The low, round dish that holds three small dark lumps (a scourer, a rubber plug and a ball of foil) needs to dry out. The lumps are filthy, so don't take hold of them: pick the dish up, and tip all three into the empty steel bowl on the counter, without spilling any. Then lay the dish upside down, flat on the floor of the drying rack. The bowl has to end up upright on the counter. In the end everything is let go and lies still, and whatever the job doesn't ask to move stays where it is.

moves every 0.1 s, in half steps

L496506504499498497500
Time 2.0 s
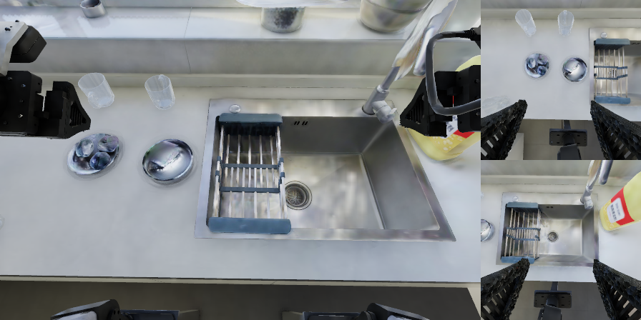C558 R570562305500587549600500499094 L434565306499589546600502499094

L490512511499494493500
L480528521497488483494
L469540534497482474494
L459558546497474462484
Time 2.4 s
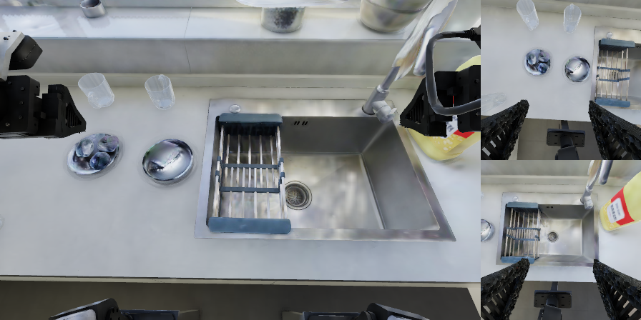C558 R570562305500587549600500499094 L429570308501590543600496506086

L452566554499468453487
L440576557502462443481
L433580558505458437487
L427580551511454434482
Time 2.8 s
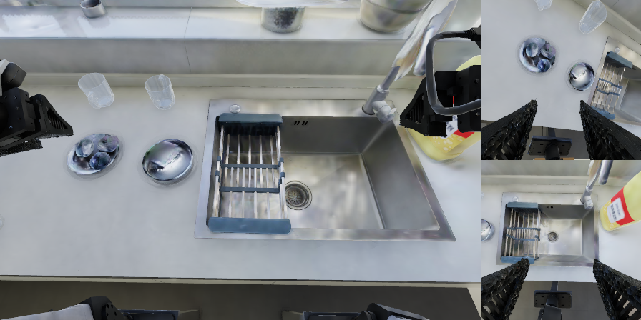C558 R570562305500587549600500499094 L417585314514591540591473530061

L426578545514454433488
L426574532518452433482
L422570526521452432488
L429570516522454435482
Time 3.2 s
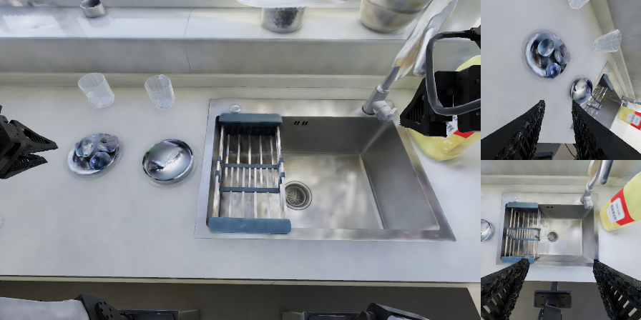C558 R570562305500587549600500499094 L402601316528583548566447553039

L433570513524458440488
L450566510524466449488
L459562511523470455494
L473550513522478466500
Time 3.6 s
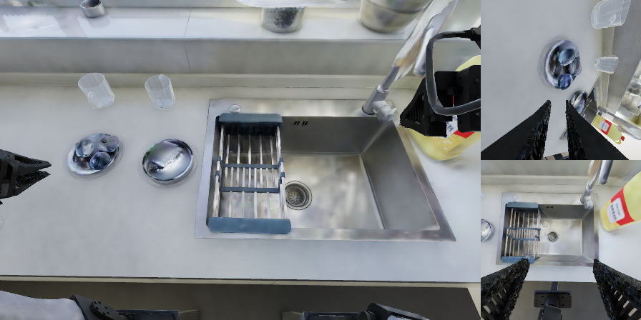C558 R570562305500587549600500499094 L392615315535573559540432561024

L481542515518484473500
L494526517516490481500
L499518515513494487500
L504506511510498489500
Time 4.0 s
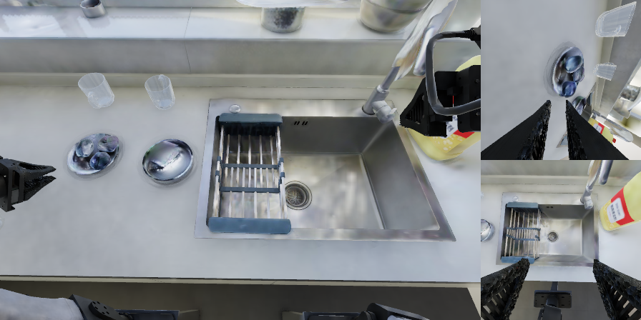C558 R570562305500587549600500499094 L390621316535569564534427560024

L504500509510498489500
L506498505508500488500
L507496504506500488500
L510498503506500488500
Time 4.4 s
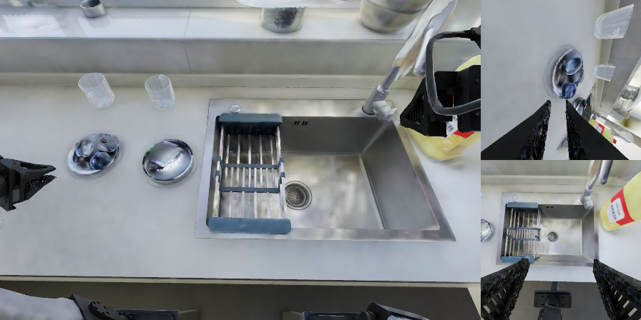C558 R570562305500587549600500499094 L390621317534568565534427559024

L510496503505500489500
L510496503505500489500
L510496503504500488500
L511496501504500488500
L511496501504500488500
L511496501504500488500
L511496501504500488500
L511496501504500488500
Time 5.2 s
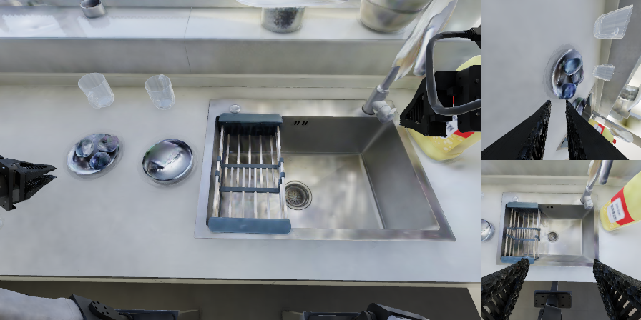C558 R570562305500587549600500499094 L390621317535567565533426559024

L509498500504500488500
L506498501505500491500
L504498500501500494500
L503496499
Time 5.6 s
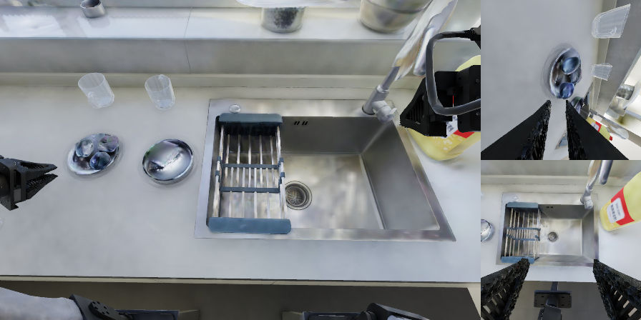C558 R570562305500587549600500499094 L390621317536565566532424557024

L502498496
hold
hold
hold
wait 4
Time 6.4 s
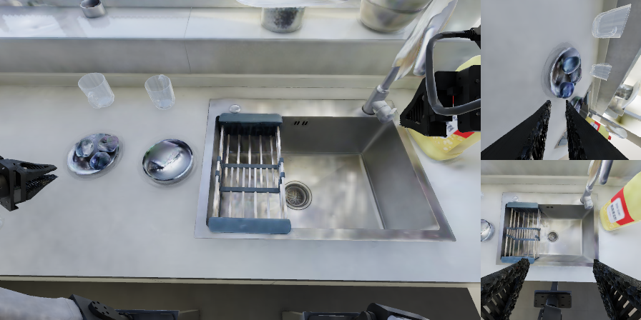C558 R570562305500587549600500499094 L390621317537565566530424558024

hold
hold
L499496502
L496496503
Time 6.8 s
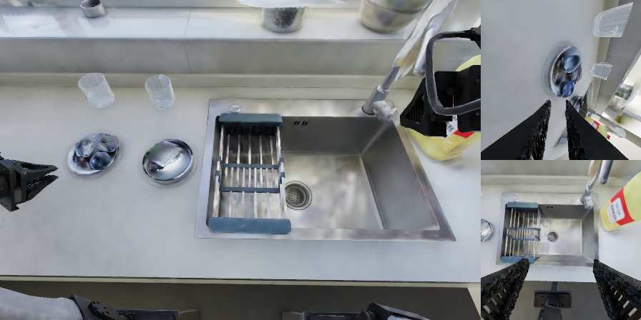C558 R570562305500587549600500499094 L391621317538565566530424558024

L496496503
L497506505
L497514510
L500534518
L503550526
L504556531
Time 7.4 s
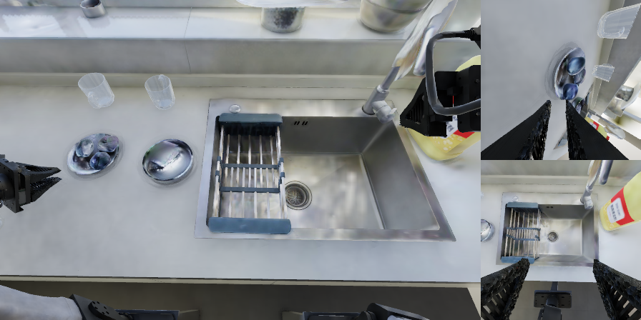C558 R570562305500587549600500499094 L390626317538565565528424559024

L511556532
L512548533504500506500
L511540532505500507500
L509536531505500507500
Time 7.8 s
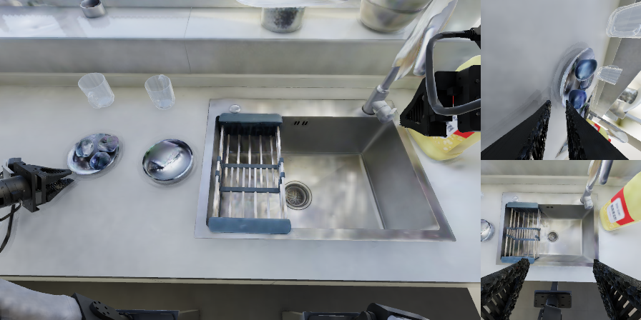C558 R570562305500587549600500499094 L392632320539565566527424559024

L511532532504500506500
L515528537504500506500
L517524538504502506500
L522524536499502506500
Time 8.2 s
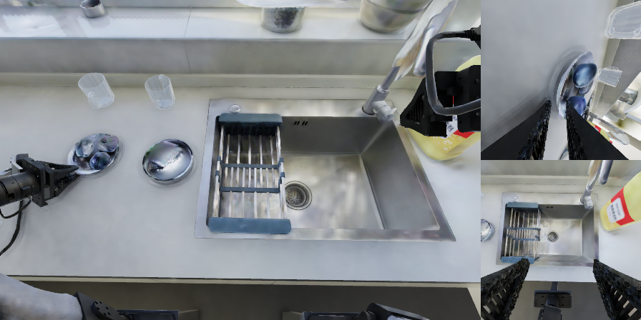C558 R570562305500587549600500499094 L393634325538563568528422557024

L523526534
L519526525496500504500
L512526517495498506500
L505530507495498506485
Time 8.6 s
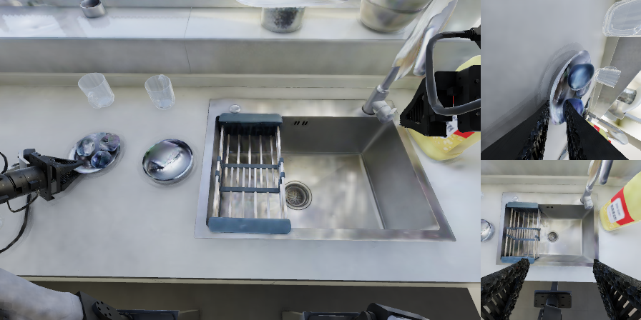C558 R570562305500587549600500499094 L395634328539562568527422556020

L504532502494498508485
L502526501495500509484
L500518500497500510492
L500500500498500508494
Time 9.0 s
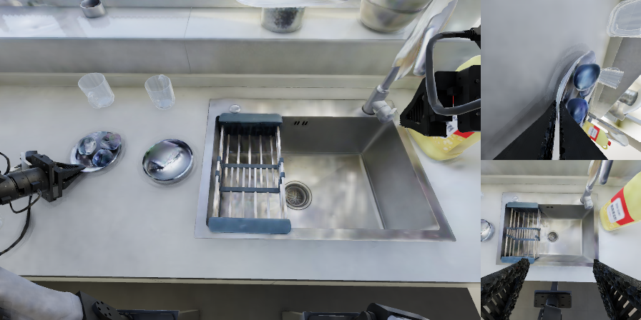C558 R570562305500587549600500499094 L396635328540563567526422557007

L499482497500500509495
L497450496501500507495
L497418496504500506495
L497390496505502507495
L490368502511502510495
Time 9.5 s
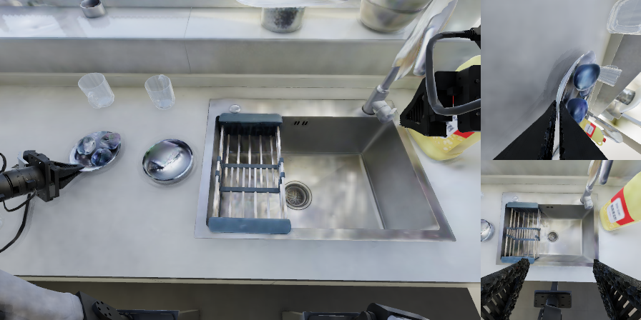C558 R570562305500587549600500499094 L397630326542564565524423560007

L486376506513502513495
L489396504514502512495
L499428502512502508495
L501446503512502508495
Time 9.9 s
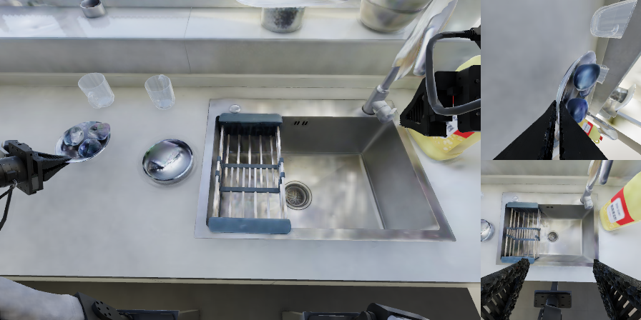C558 R570562305500587549600500499094 L395622326541564565524423560007

L499450506512502511495
L495448511514502512495
L495448511516502513495
L495448511516502513495
L495448511516502513495
L495448511516502513495
L495448511516502513495
L495448511516502513495
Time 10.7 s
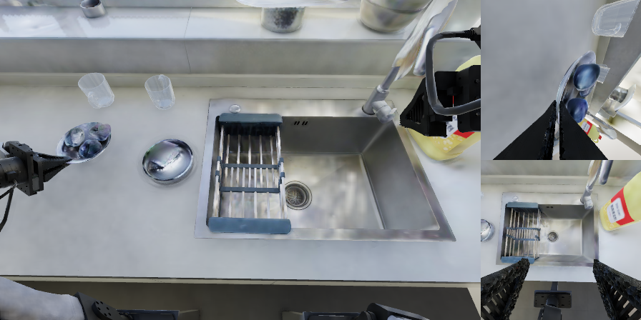C558 R570562305500587549600500499094 L396621326541564565523424560007

L495448511516502513495
L495454511514502512495
L495468509512502508495
L496484507507502504495
